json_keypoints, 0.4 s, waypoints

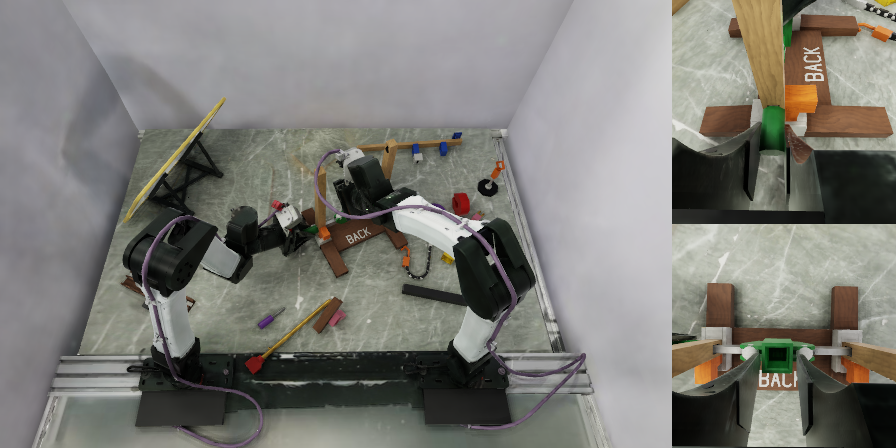R 390 -65 108, 65 33 -68, 47 -88 3, 35. L 340 42 56, 44 -88 -19, -89 -45 -3, 20. Camera -180 -11 963, 51 -2 -86, -1 -100 1
{"right": {"points": [311.4, -104.5, 189.5, 377.1, -41.1, 107.0, 402.8, -89.6, 108.4]}, "left": {"points": [287.2, 146.9, 78.9, 322.4, 33.0, 54.9, 358.1, 50.8, 56.2]}}

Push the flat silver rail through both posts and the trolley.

{"right": {"points": [269.4, -129.8, 238.0, 335.1, -67.8, 154.5, 360.2, -115.8, 156.2]}, "left": {"points": [285.0, 148.1, 74.0, 328.8, 38.9, 48.1, 346.7, 47.8, 48.4]}}
